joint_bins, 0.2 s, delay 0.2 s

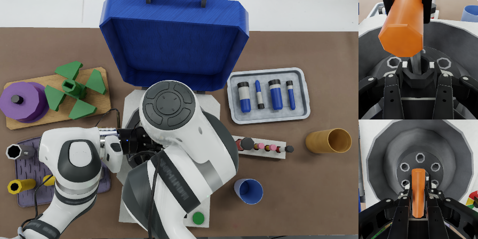R joints 55 20 -20 -84 9 103 122, 502 26 219, -2 2 -100, -100 -7 2, 21. L joints -21 6 -6 -130 -88 130 127, 495 27 130, 8 -88 -47, -100 -10 0, 45. Camera 444 9 851, 16 -2 -99, 0 -100 2

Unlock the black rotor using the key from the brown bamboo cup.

128 127 128 127 128 128 128 0 128 128 128 128 128 128 128 14
